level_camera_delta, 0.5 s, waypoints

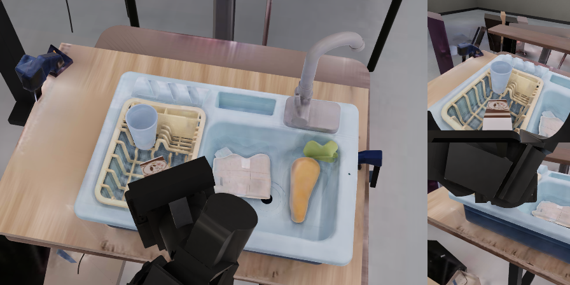R -63 684 325, -34 32 88, 93 -4 37, 56. Camera 786, 0 85 52, 100 0 0

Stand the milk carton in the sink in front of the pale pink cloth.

R499500500500500500473
